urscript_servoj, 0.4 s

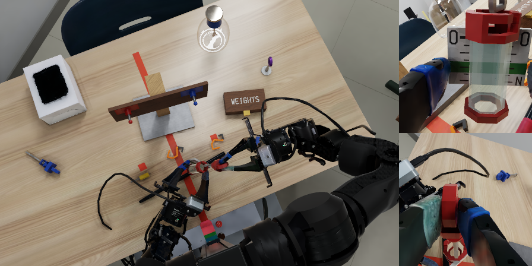R joints 18 64 -64 83 -1 25 65, 182 -86 213, 4 100 -7, 96 -2 29, 8. L joints 1 -8 41 43 17 17 -59, 219 -35 88, 67 -74 8, -64 -62 -46, 52. Camera 76 21 1105, 21 -9 -97, -39 -92 0
servoj([0.3226, 1.1177, -1.1199, 1.4524, -0.0234, 0.4377, 1.1407]) # right
rq_move(233) # right
servoj([0.0197, -0.1375, 0.7233, 0.7437, 0.2944, 0.2937, -1.0281]) # left
rq_move(111) # left

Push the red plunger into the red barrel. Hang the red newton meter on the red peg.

servoj([0.3294, 1.0855, -1.1281, 1.4181, -0.0512, 0.4287, 1.1075]) # right
rq_move(255) # right
servoj([0.0197, -0.1339, 0.7323, 0.7549, 0.3002, 0.2925, -1.0508]) # left
rq_move(152) # left
